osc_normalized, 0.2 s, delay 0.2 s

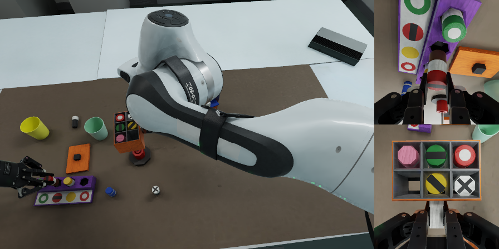R 466 87 274, -4 28 -96, 100 8 -2, 19. L 401 453 94, 9 -45 -89, 97 24 -2, 26. Camera 145 -5 810, 51 -5 -86, -10 -99 0

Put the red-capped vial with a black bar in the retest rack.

[0.000, 0.000, 0.000, 0.000, 0.000, 0.000, 1.00, -0.003, 0.000, -0.003, 0.004, -0.002, -0.001, 0.99]
